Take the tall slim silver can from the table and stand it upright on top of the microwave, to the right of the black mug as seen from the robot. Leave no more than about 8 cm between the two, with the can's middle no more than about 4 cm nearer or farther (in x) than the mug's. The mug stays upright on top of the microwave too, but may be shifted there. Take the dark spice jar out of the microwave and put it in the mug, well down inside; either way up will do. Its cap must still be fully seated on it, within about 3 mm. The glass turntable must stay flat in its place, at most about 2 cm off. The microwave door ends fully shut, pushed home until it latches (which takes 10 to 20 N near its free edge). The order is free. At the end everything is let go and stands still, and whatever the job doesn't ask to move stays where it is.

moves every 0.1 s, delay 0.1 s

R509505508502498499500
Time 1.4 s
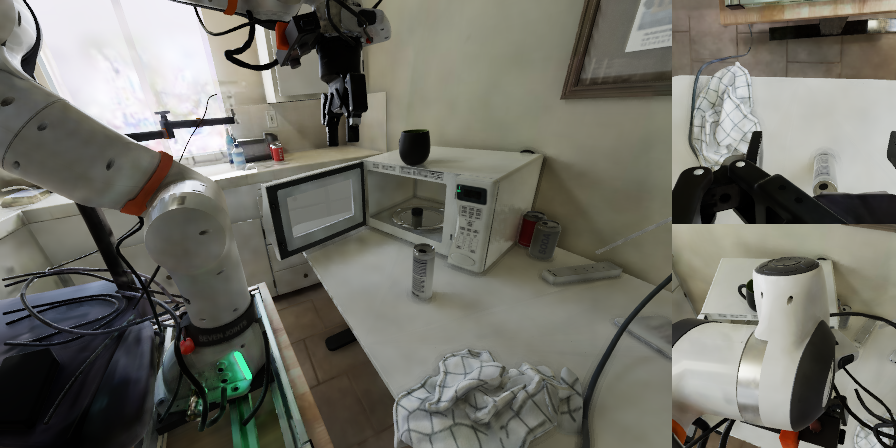C525 R502526378497598479462518591088e400469337

R518510516503497498500
R532518529506494496500
R542526540508492495500
R549533550510491494500
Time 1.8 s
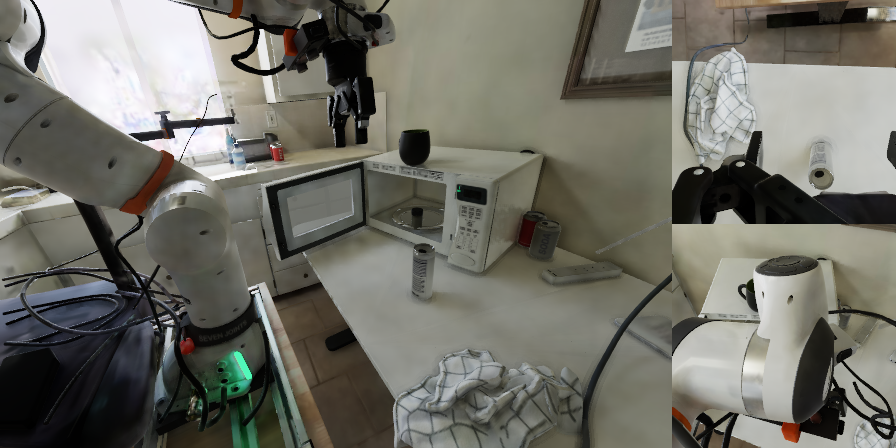C525 R509529384502599483460516590088e404467339

R552538557511490494500
R552541561511489494500
R551543563512489494500
R548544565512490493500
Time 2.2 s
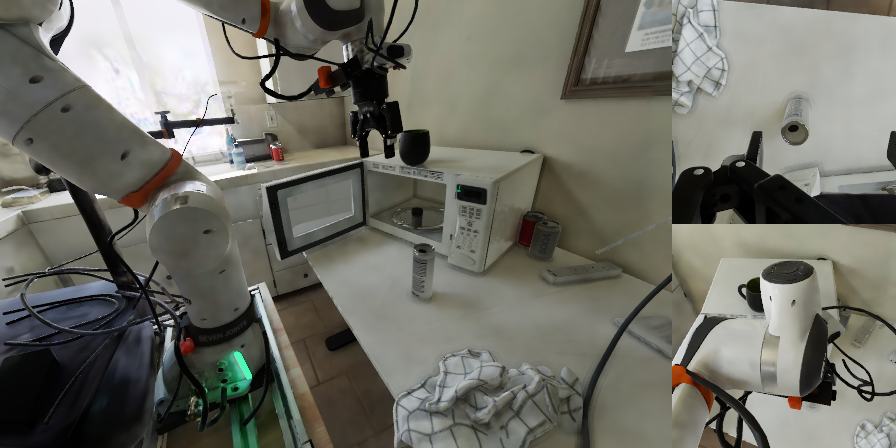C525 R525540400512599495452510587088e416463342

R546545566513490492500
R542547567513490492500
R539548567513490491500
R536550567514491491500
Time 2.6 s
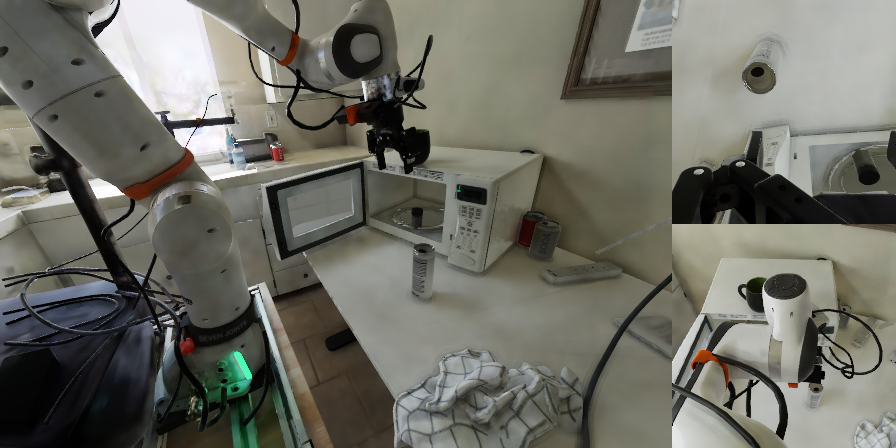C525 R539553419521597509445504584088e430460349

R534552567514491490500
R530556567514492489500
R526559566514492488500
R520561562515492487500
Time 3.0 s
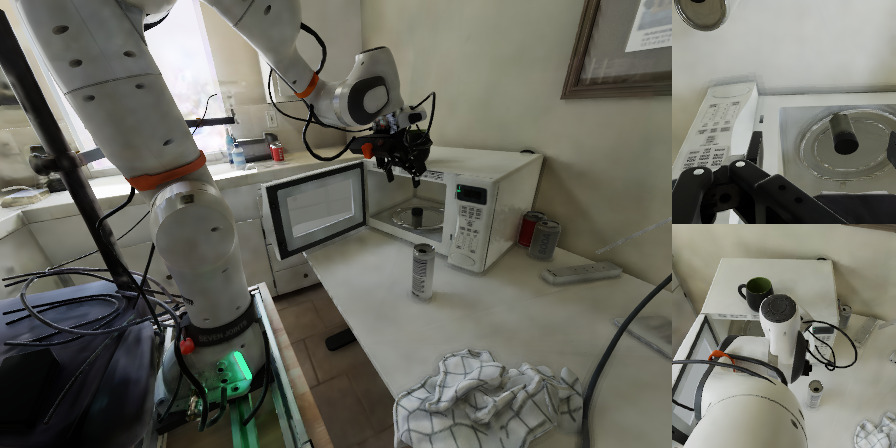C525 R548569438531592524439500579088e446461358

R516561558515493486500
R510557548513493485500
R505552540512494485500
R501542530510495487500
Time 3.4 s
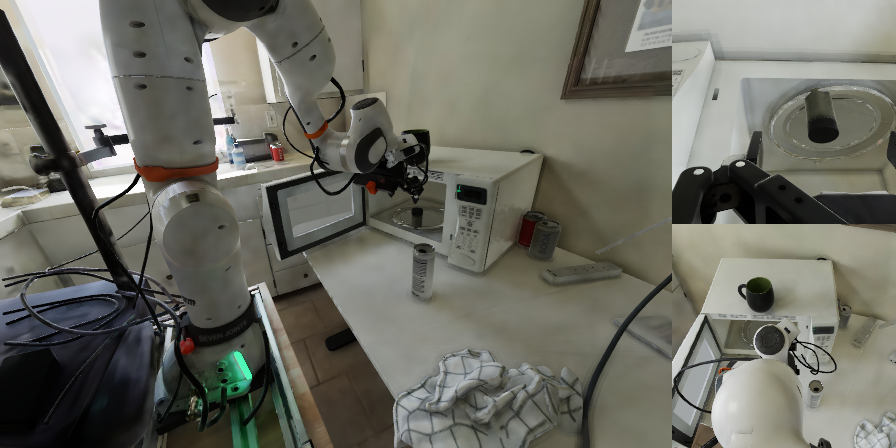C525 R552586454542582539434498575088e461466370

R499533523508496489500
R500519514505498492500
R502507506503499495500
R505499501501500497500
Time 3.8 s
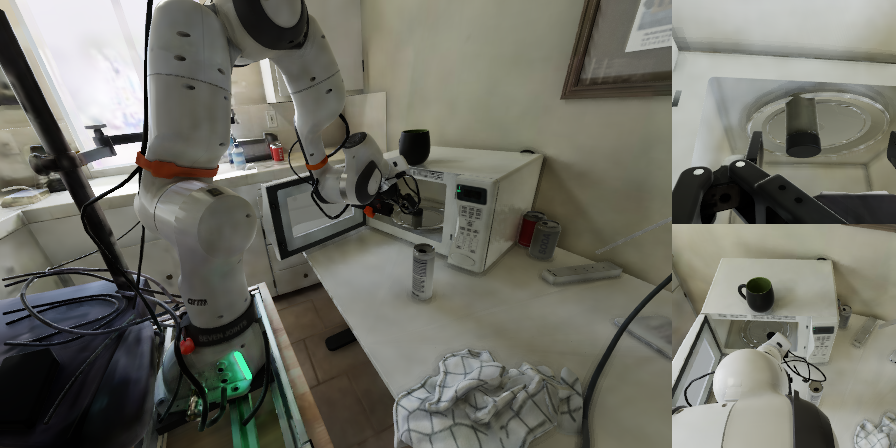C525 R550596459547576546431499572088e467472382

R506494500
R506493500
R504494500
R503495500
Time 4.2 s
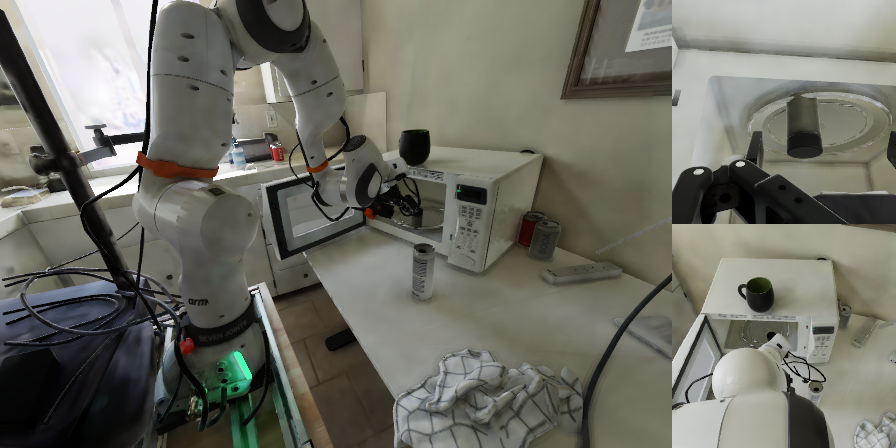C525 R552595459548575546431500572088e468473383

R501496500
R500498499
R499498499
R499499499
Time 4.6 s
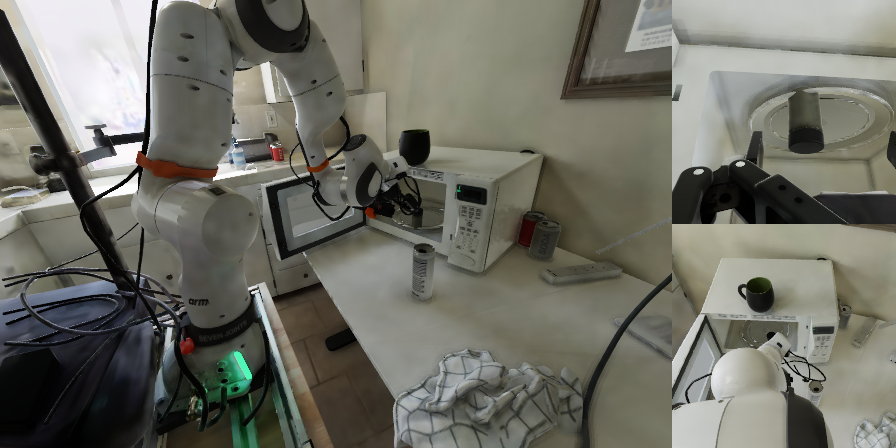C525 R552595460548574546431500572088e467473383

hold
hold
hold
hold
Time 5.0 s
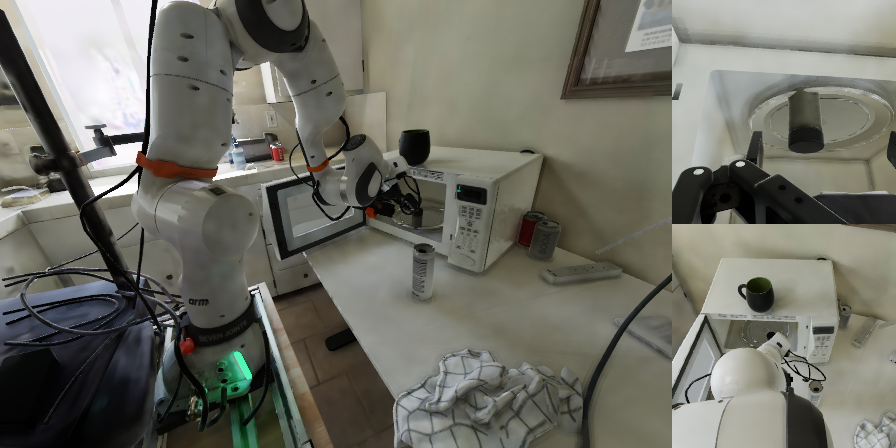C525 R552594460548574546431500572088e468473384

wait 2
R499500498
R499500498
R507505506501501500500
R515510514
R524515523502501499500
R532521531
R535526534502501499500
R535528535502501499500
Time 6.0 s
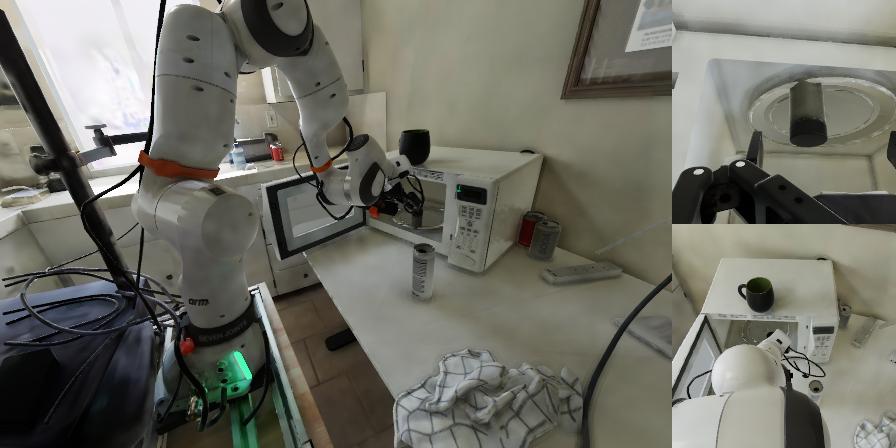C525 R557595464550573547431501572088e470476386

R532528533
R530525531503501500500
R526522528503501500500
R523520525503501500500
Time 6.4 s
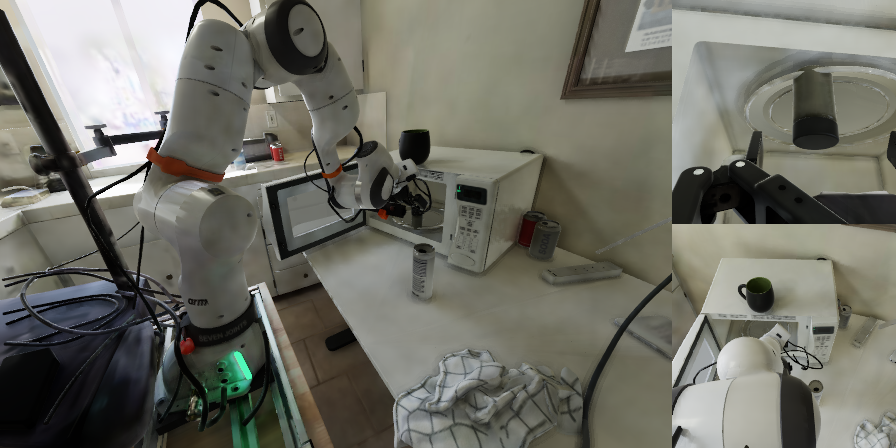C525 R564600470551572547430502572088e475482392

R519518521503501501500
R515517518503501501500
R511515514503501502500
R508513511502501502500
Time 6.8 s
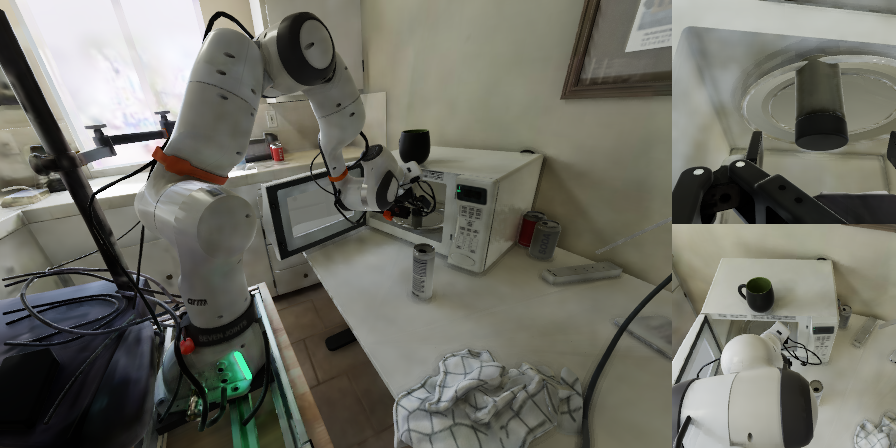C525 R568602474552571548430503572088e478485394

R506511509502501502500
R505510508
R504510508
R504511507
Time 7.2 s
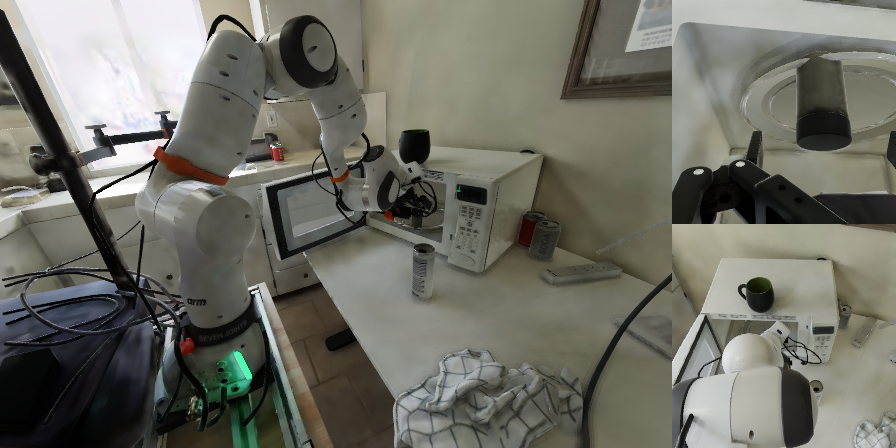C525 R569602474552571548431502572088e479487395

R503511506
R503508504
R502505503
R501501502
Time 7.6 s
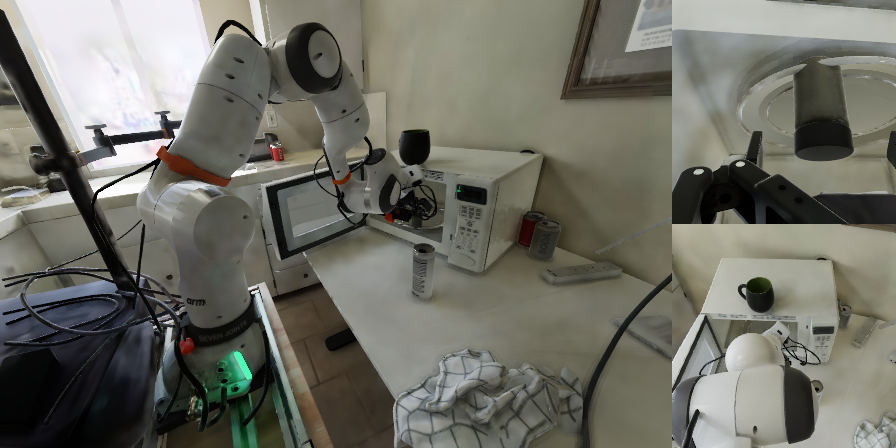C525 R570605476551571548431500573088e480488395

R499498501
R498497500
R498498499
R498498498
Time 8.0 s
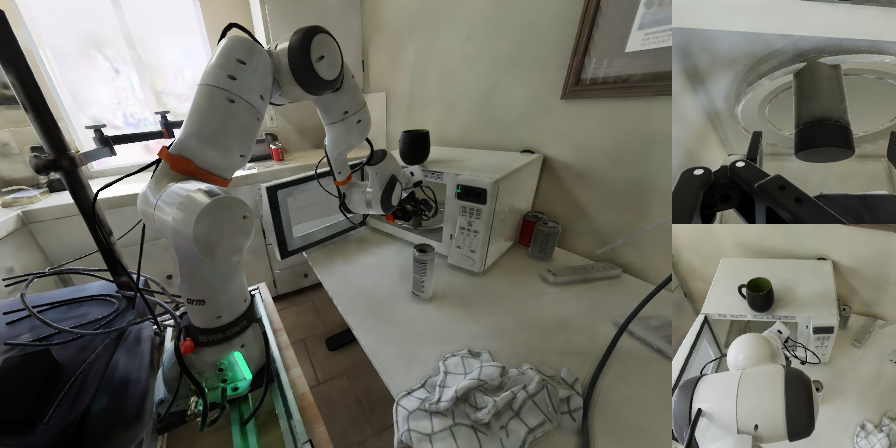C525 R570605476551571549431500572088e481489396

R498498498
R498498498
R498498498
R498498498
R498498498
R498498498500500500460
R498498498500500500460
R498498498500500500460
R498499498500500500460
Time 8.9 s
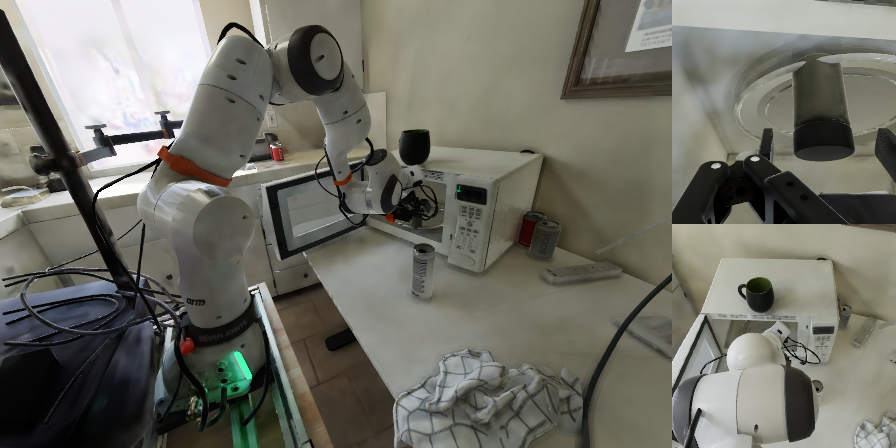C525 R570605476551571549431500572065e481489395

R498500498500500500460
R499500499500500500460
R499500500500500500460
R500500500500500500460
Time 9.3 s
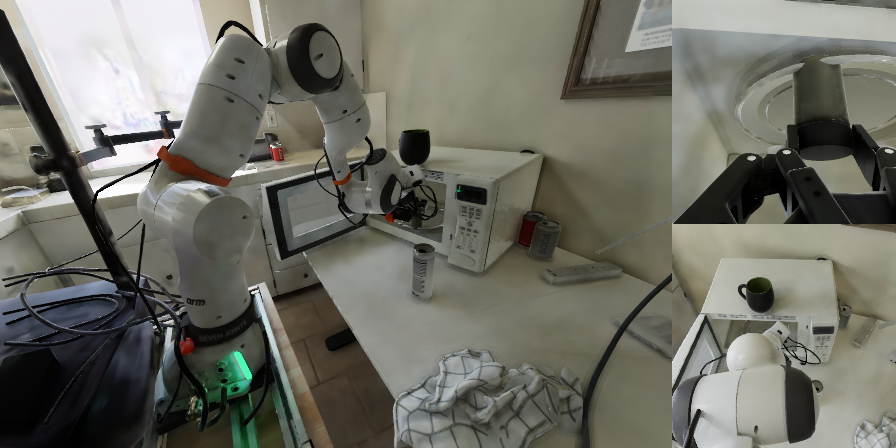C525 R569605476551571549431500572042e480488395

R497493497500500500460
R494485494500500500460
R485474486499500500490
R477464478498500501490
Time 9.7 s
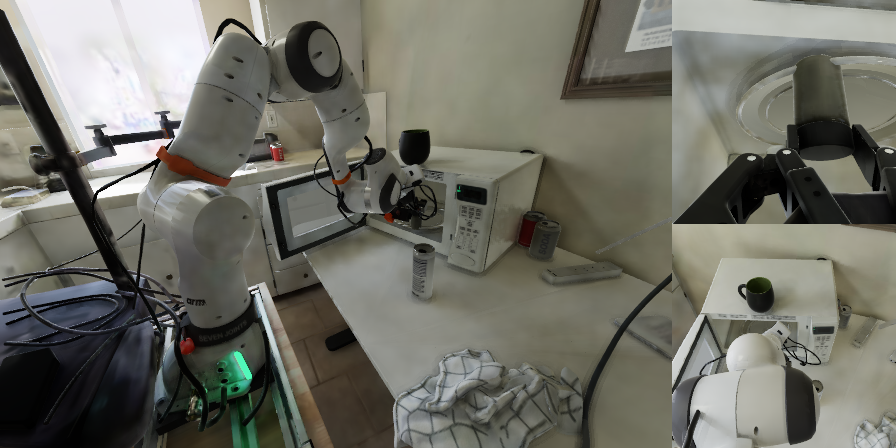C525 R568603475551571549431499573042e478485393

R465454466497500502490
R456447456495500504490
R453438453493499505490
R452429454492499506490
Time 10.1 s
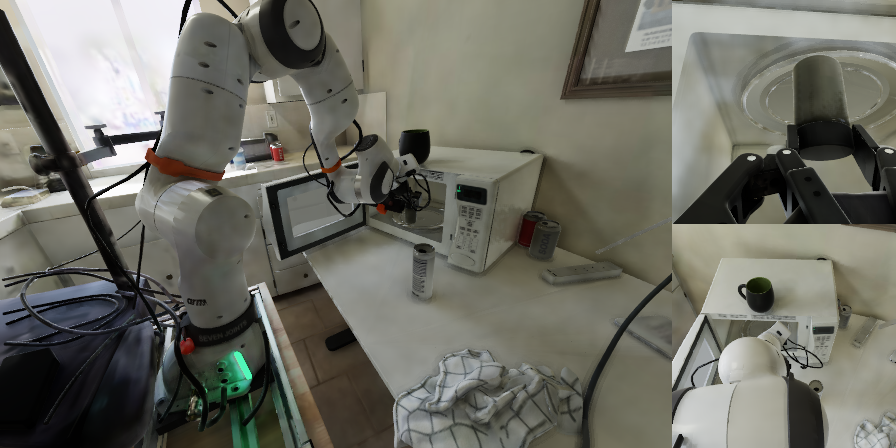C525 R559591467549574547432499573042e469475383

R459419464492499506490
R466412475493498506490
R475408488494498506490
R483406497494498506490
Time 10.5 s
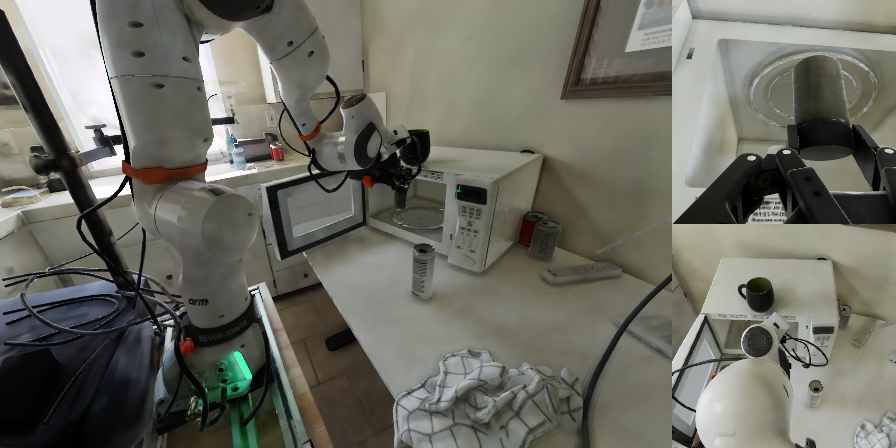C525 R548568459544580541431500572042e454463365

R488407504494498506490
R492407511494498506490
R494408516495498506490
R495409519495497507490
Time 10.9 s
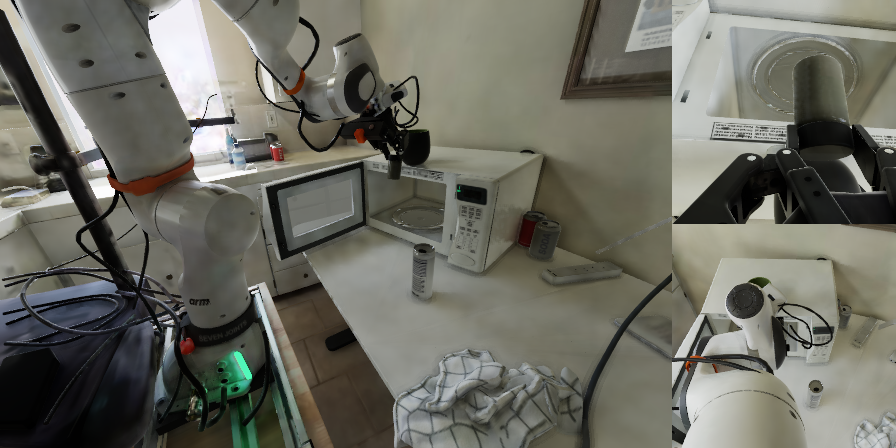C525 R544542457539585536430501572042e444459351

R498415522495497507490
R501420524496497506490
R511435533497497505490
R521448542498497504490
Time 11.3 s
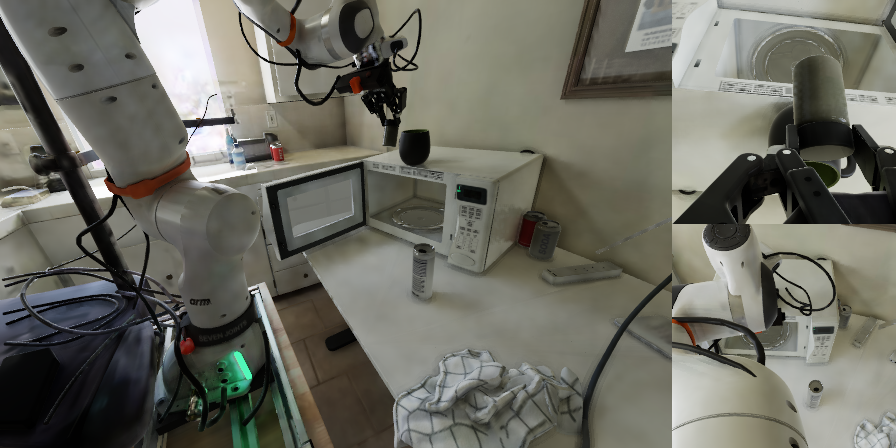C525 R542518459534589532430501571042e443459350

R532467551498498503490
R540482558499498503490
R540492557499498502490
R537496551
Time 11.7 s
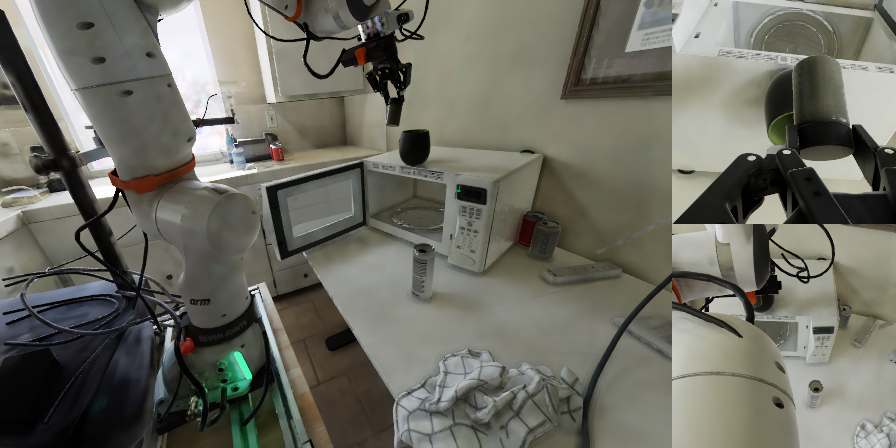C525 R548510468532589531429501571042e448460358

R529497538
R520496527
R513495519
R509494515
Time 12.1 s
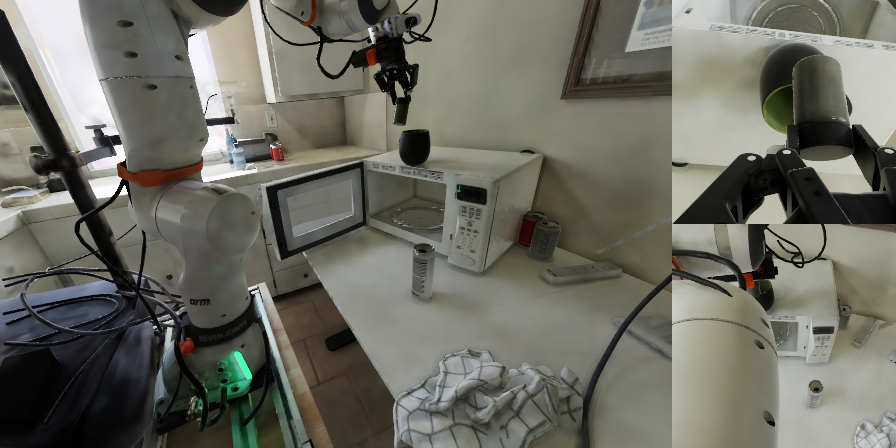C525 R554510474532590530430502571042e453463367

R507495513
R507496512
R506496510
R504496507
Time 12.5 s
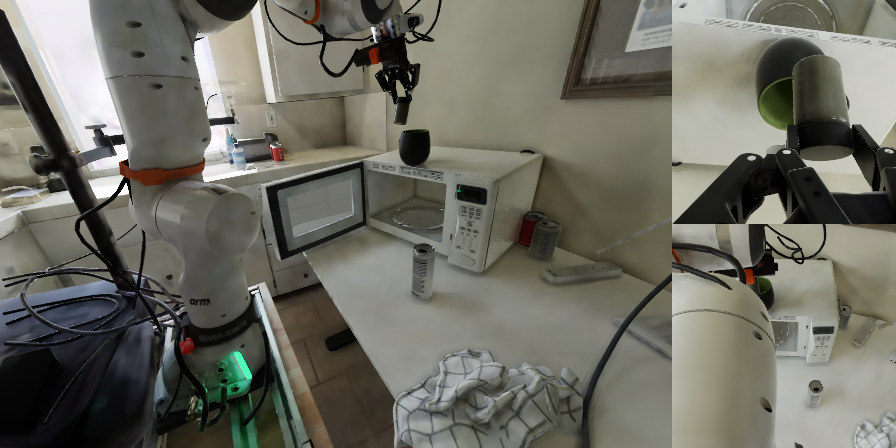C525 R555510477530590531428500570042e455463369

R502496503
R500497500
R499498498
R498499497
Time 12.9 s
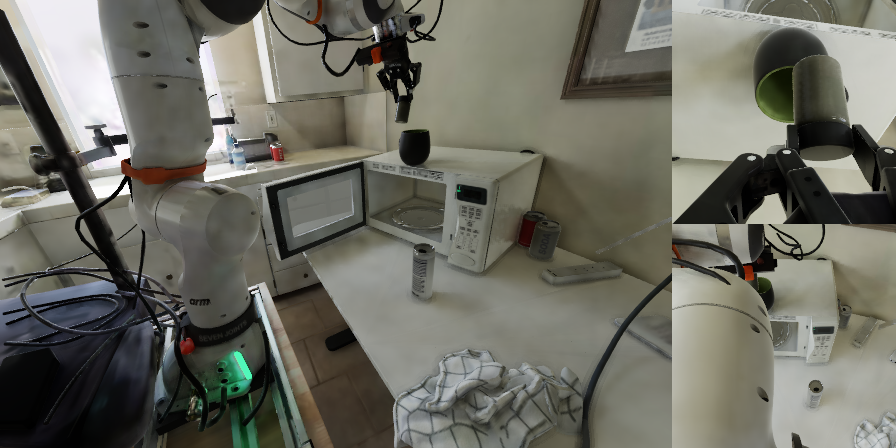C525 R556509478531590531428500570042e456464371

R498500498
R498500498
R498500498
R498500498
R498500498
R498500498
R498500498
R509504505
R520507512
R532514520
R542520528
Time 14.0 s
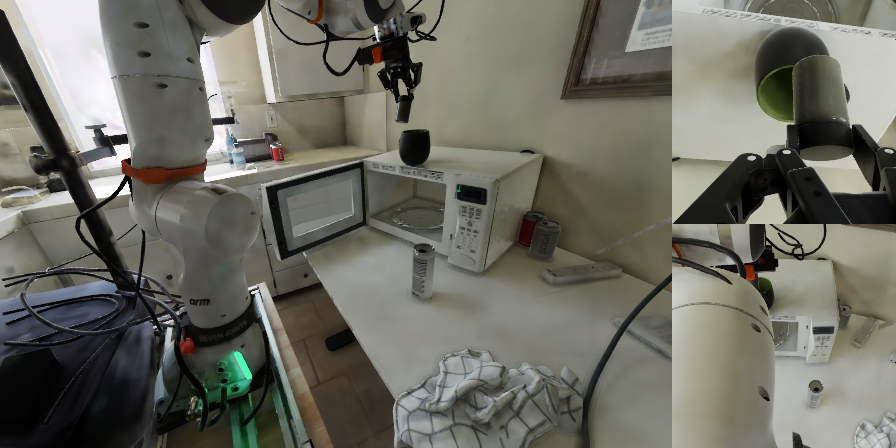C525 R558509478530590532428499570042e458465372

R541531529
R536539527
R525542521
R517540516
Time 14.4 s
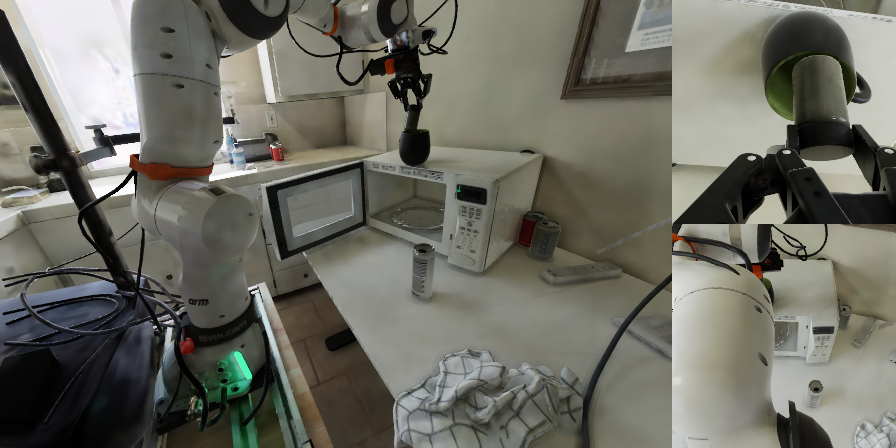C525 R567520483529591530428500570042e463469378

R509536511
R504534507
R502530504
R500528503
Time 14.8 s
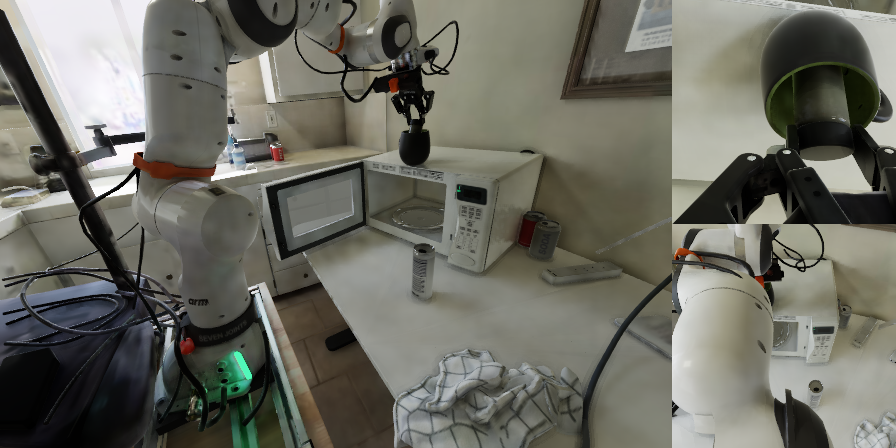C525 R568530484529591530429500570042e465470381

R500524503
R499520503
R499515504
R499512504
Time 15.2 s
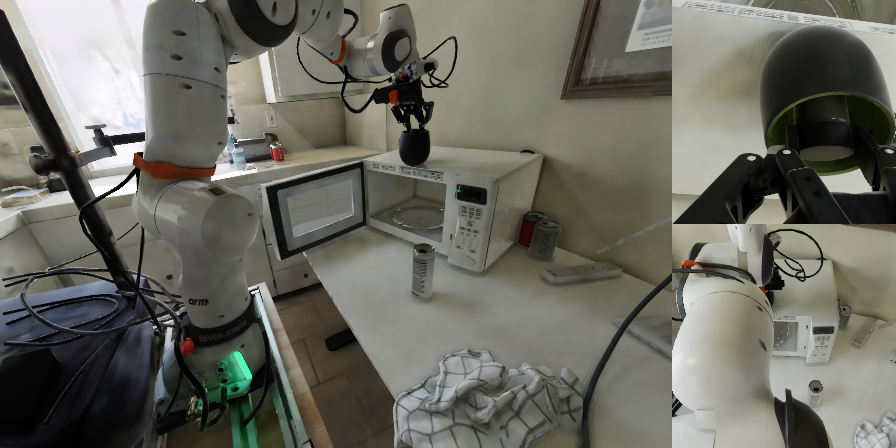C525 R568536483529591529429500570042e465470381

R499507505
R499504505
R500502505
R500501506
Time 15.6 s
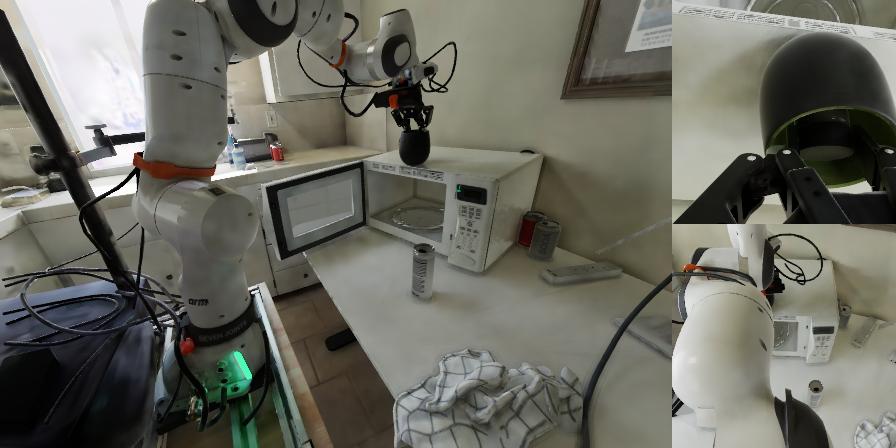C525 R568538483529591529429500570042e465470381

R500501505
R500501505
R499501504
R499501503
hold
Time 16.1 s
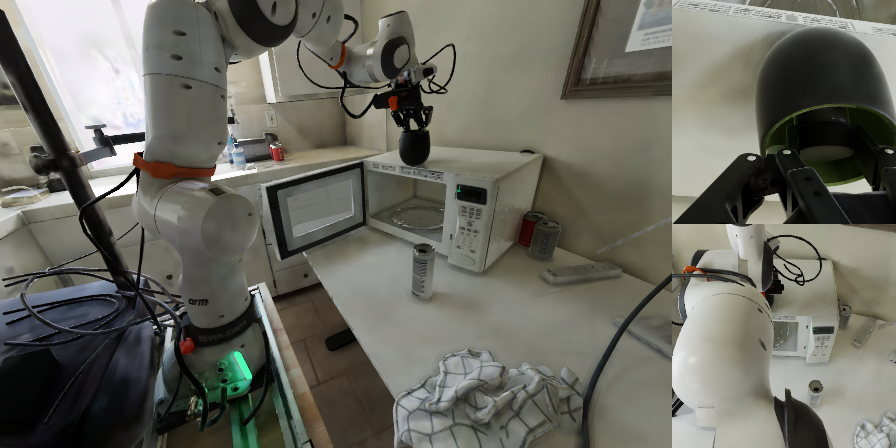C525 R568538485530590531428500570042e465470381

hold
hold
hold
hold
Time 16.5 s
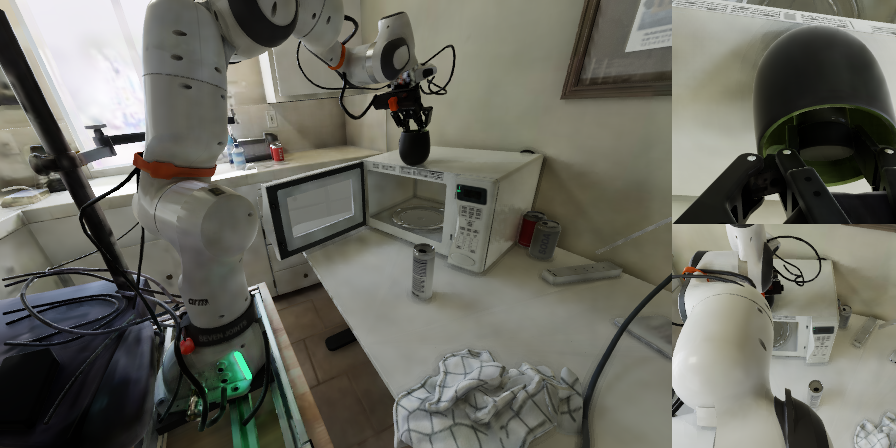C525 R568538485531590531428500570042e465470381

hold
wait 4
R499500499500500500514
R499500499500500500506
R499500499500500500506
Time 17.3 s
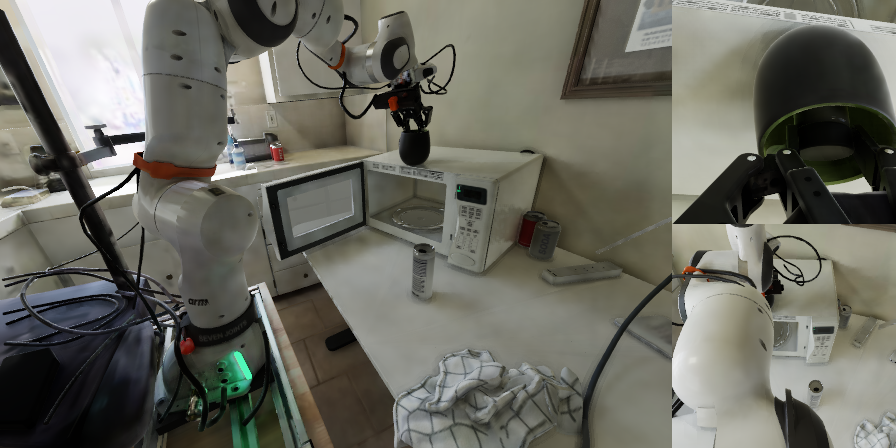C525 R568538485531590532428500570048e465470381

hold
hold
R500502500
R499493499
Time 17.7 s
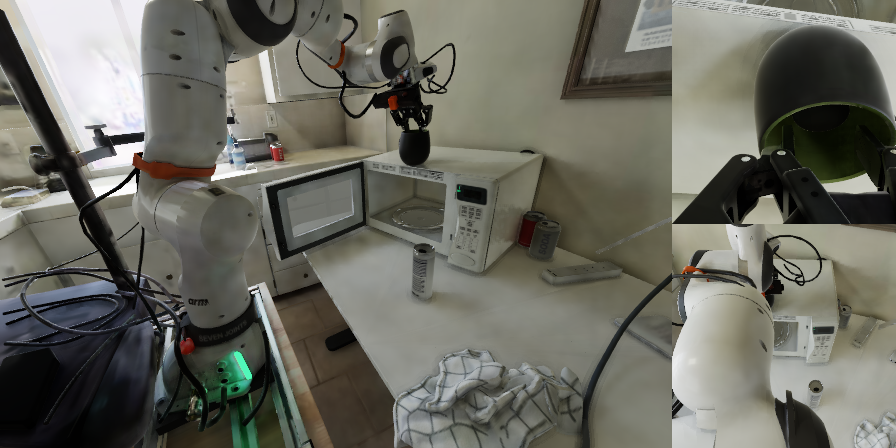C525 R568538484531590532428500570048e464470380

R498483497
R492471496
R487462494
R474468497497499502500
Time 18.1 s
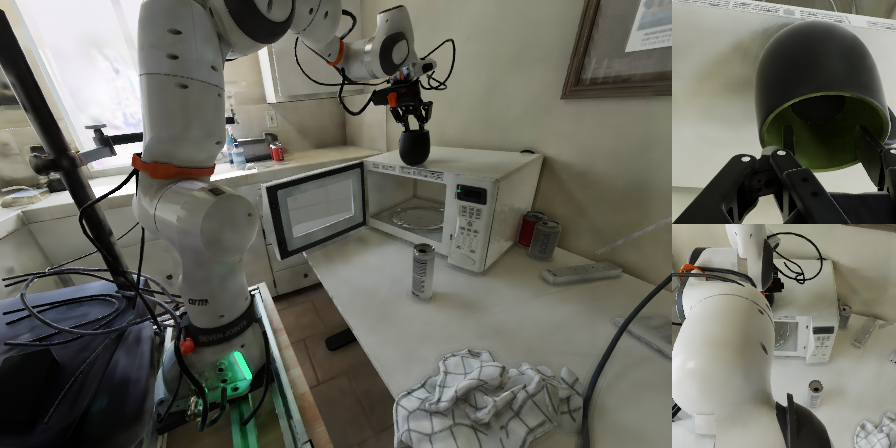C525 R567532484531589533428499569048e463469378

R463477501496498503500
R446491508494497503500
R433502512493497503500
R421509514492498503500
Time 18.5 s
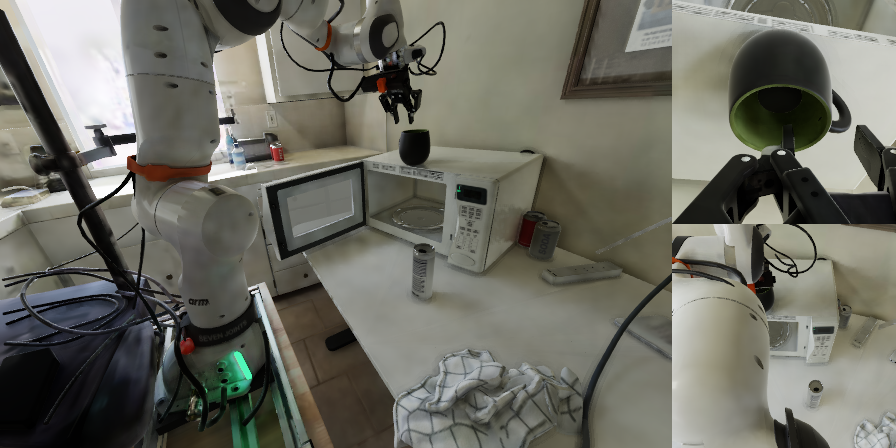C525 R554526487527591533424499566048e458466375

R415511513492498504500
R413511511492498504500
R415509509492498504500
R417509508492498503500
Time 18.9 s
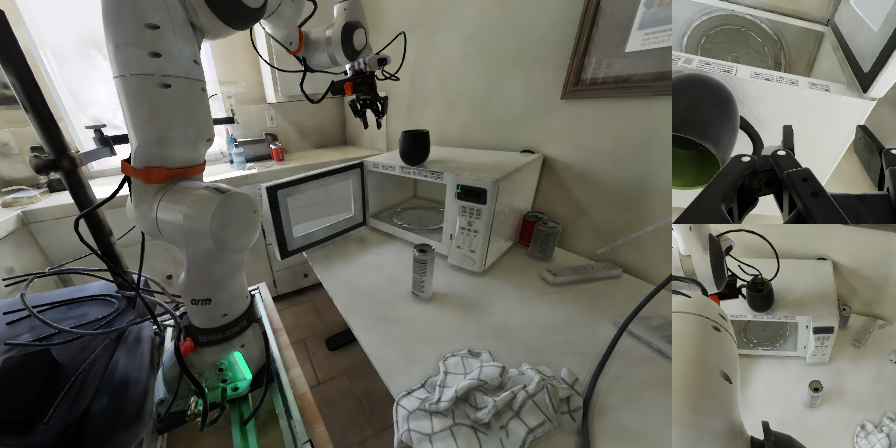C525 R526530494520594529421498561048e452464373

R418508508492498503500
R419508509492498503500
R419508510492498502500
R421508512492498502500
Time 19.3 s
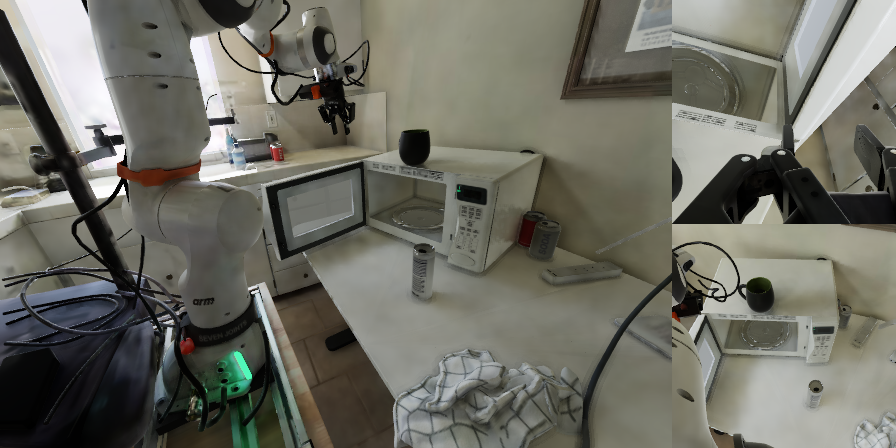C525 R499532500514596524417498556048e447463372

R421508513492498502500
R424513512492499502500
R427518512493499502500
R437534508494500501500
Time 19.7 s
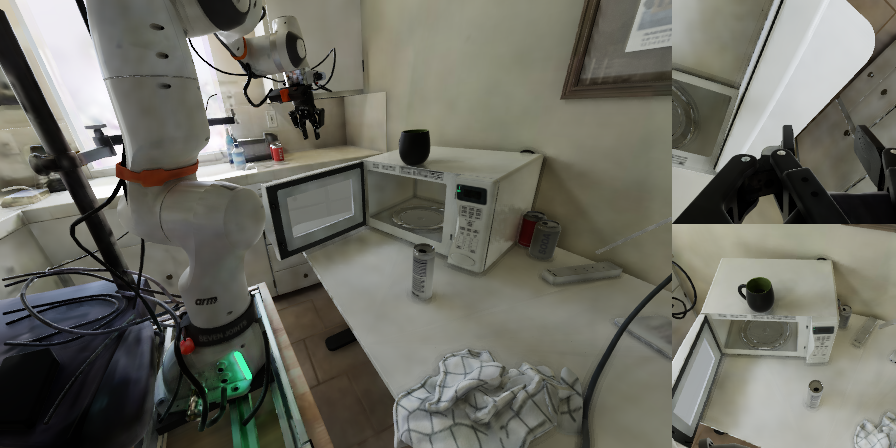C525 R472535504509598520414498551048e444463374

R447550503494501500500
R462565496496502499500
R472573494498503499500
R481569493500503498500
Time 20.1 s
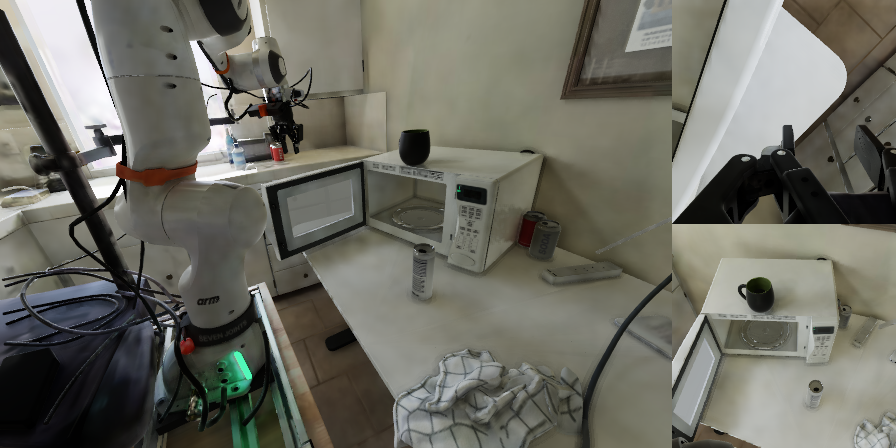C525 R455551503507599515413499549048e442464376

R486562492500503498500
R490547495501503498500
R492536498501503498500
R496521502501503498500
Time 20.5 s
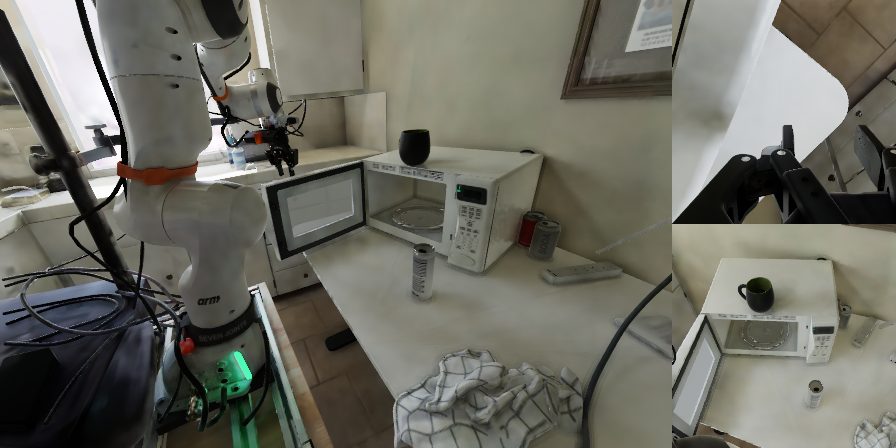C525 R450568499507599514413499550048e442464377

R500510505501503499500
R502503507501503499500
R504500508501503499500
R504500508501503499500
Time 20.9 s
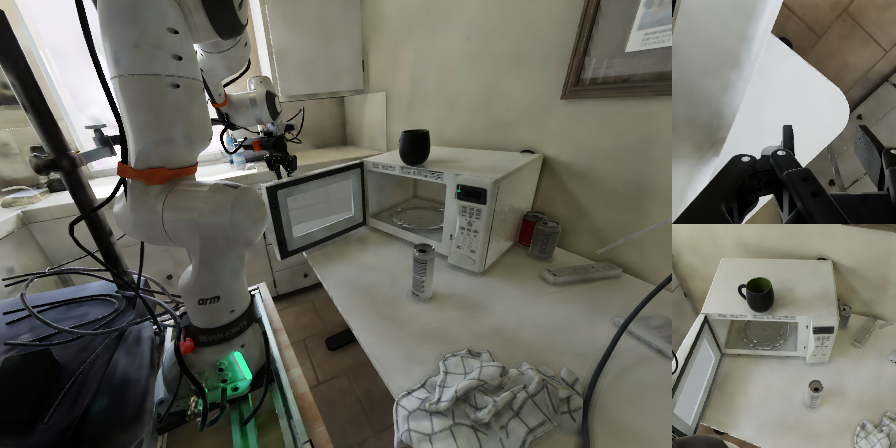C525 R449570498508599514413500550048e442464377

R504500508501503499500
R504500508
R503501507
R502501506
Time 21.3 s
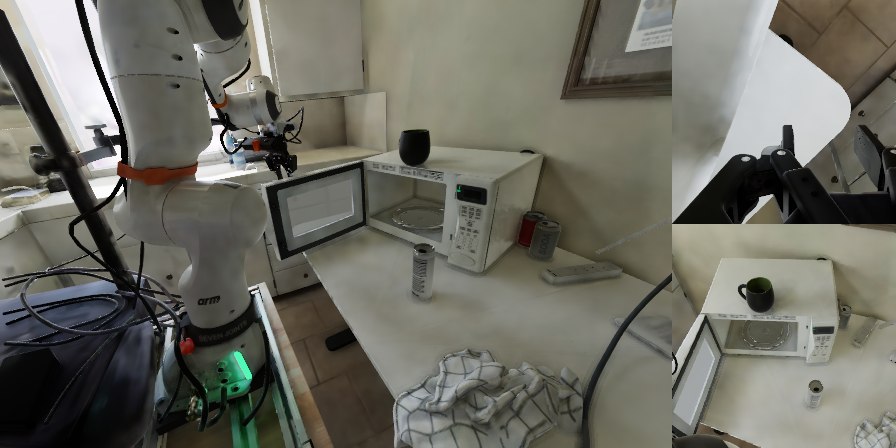C525 R450570499509599515414500552048e442464378

R501501505
R501500504
hold
hold
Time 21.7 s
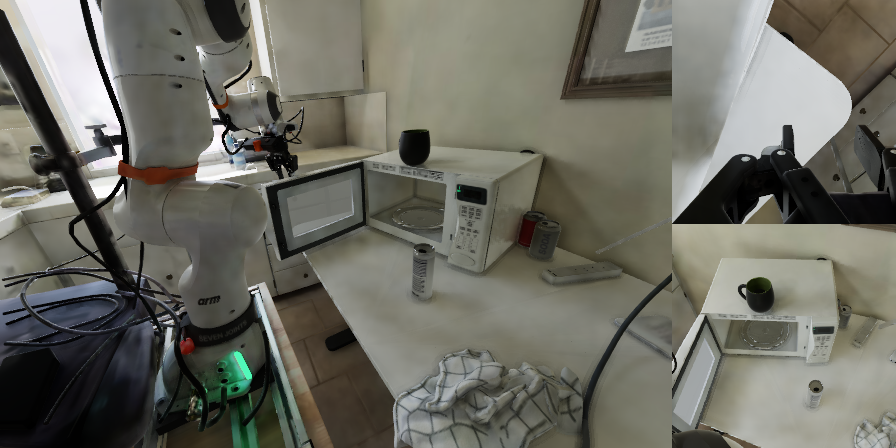C525 R450571500509598515415500552048e442465379

hold
R499500498
R500500497
R500500497
R500500497
R500500497
R500500497
R500500497
R505500489
R510500480
R518501466501501499500
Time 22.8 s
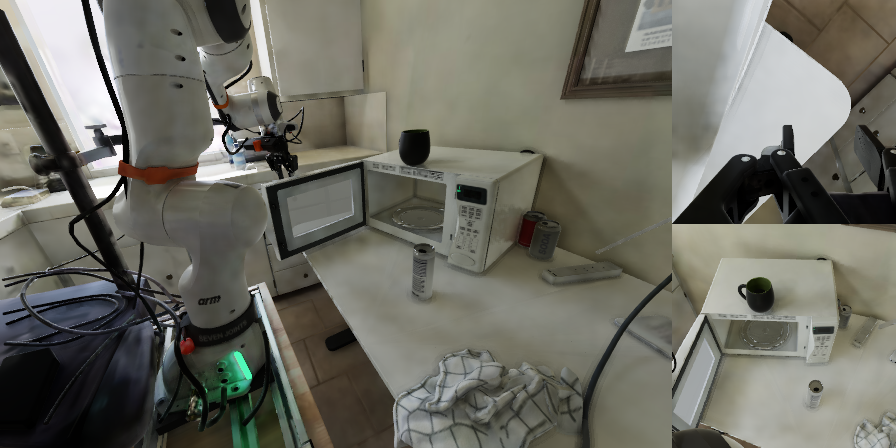C525 R451571500509599514415500552048e442464378

R524499454
R529497440504502498500
R532495431506503498500
R539496419507504497500
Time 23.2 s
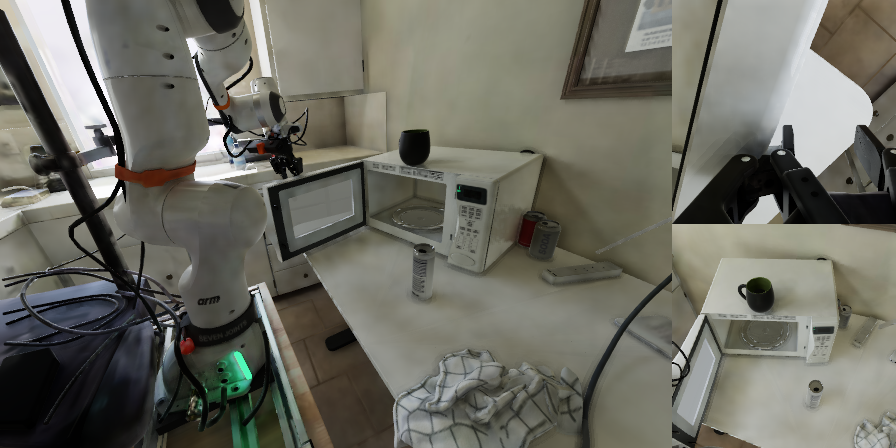C525 R458572488512598514416502555048e441462369

R544497412508505497500
R552497411509506497500
R557498412510506497500
R564498419510506496500
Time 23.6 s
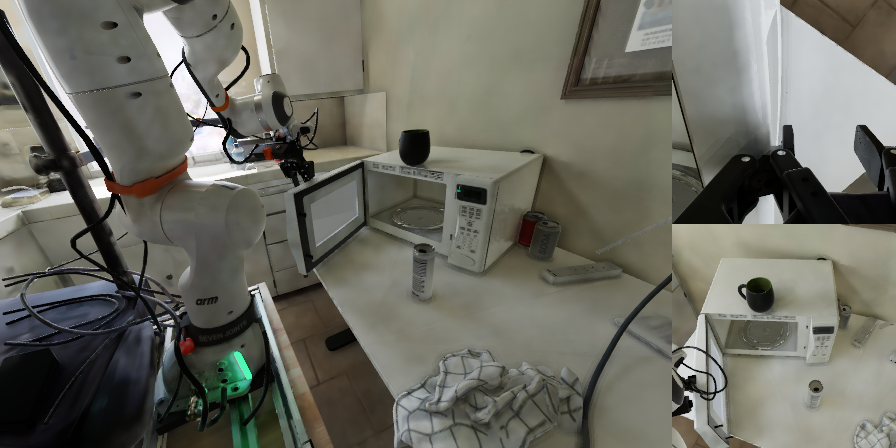C525 R473571466516597518420502560048e436459351

R568498426510506495500
R574497437510506495500
R579497445509505494500
R584497456508505493500
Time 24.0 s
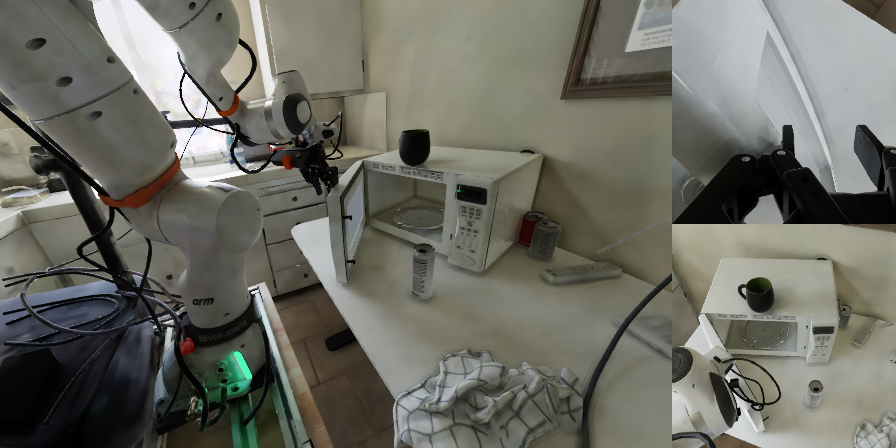C525 R494571446521595524425500566048e433460338

R588497464508505493500
R592497475507505493500
R595499484507505493500
R599500496505505493500
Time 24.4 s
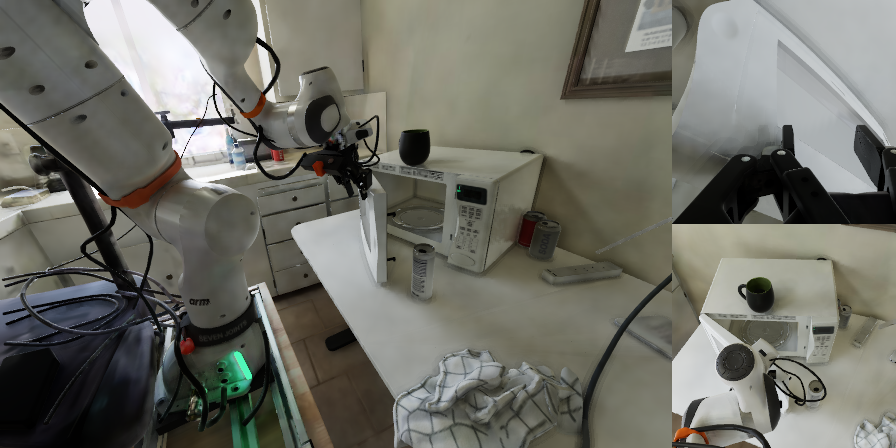C525 R519570435528591530430498571048e435460338

R603501506505505493500
R601502515504505493500
R598503520504505493500
R585504524503504494500
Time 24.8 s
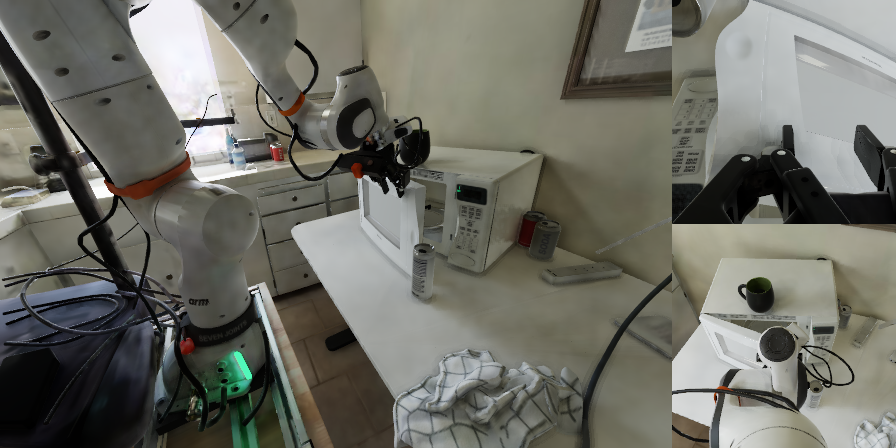C525 R545570434535588532434498575048e445460349

R573504525503504494500
R558502523502503495500
R546501520502502495500
R534500516502501496500
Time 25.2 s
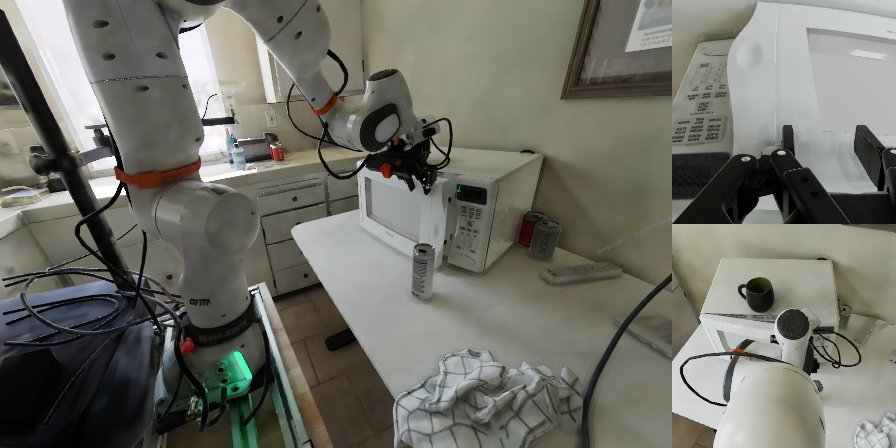C525 R562571439539586532437499578048e455462361

R526499513501500497500
R521498511
R518498511
R518497512
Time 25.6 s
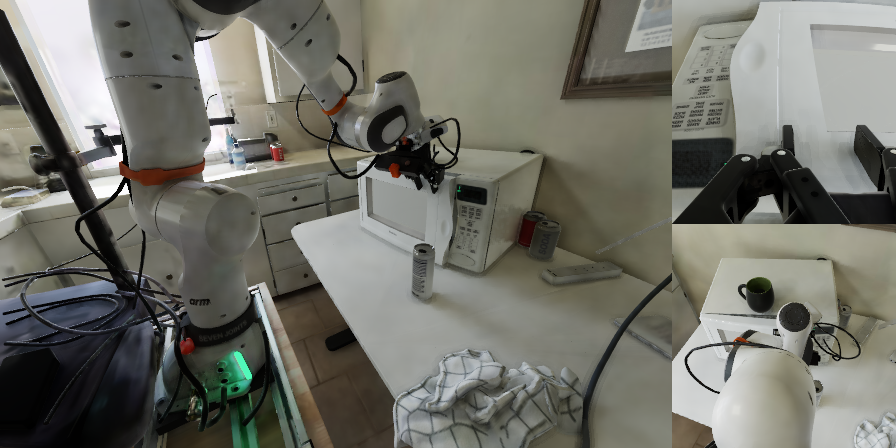C525 R567571442540586532438500578048e458463365

R519497513
R518497512
R517497511
R515497511
